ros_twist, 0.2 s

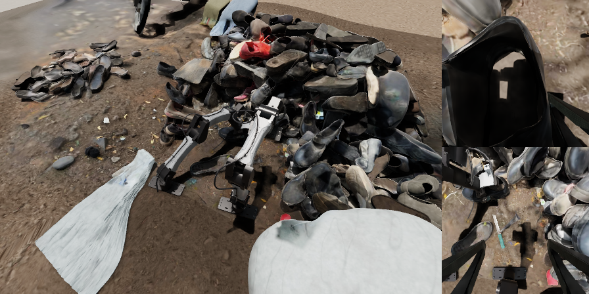R 274 -245 291, 43 0 -90, 0 -100 0, 98. L 488 -125 19, 8 -54 -84, -100 -9 -3, 98. Camera -414 -250 1008, 60 20 -78, 31 -95 0

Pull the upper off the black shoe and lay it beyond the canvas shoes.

right_twist: {linear: {x: 0.000, y: 0.000, z: 0.000}, angular: {x: 0.00, y: 0.00, z: 0.00}}
right_gripper: {position: 0.098}
left_twist: {linear: {x: -0.001, y: 0.010, z: 0.005}, angular: {x: 0.00, y: -0.02, z: 0.01}}
left_gripper: {position: 0.098}
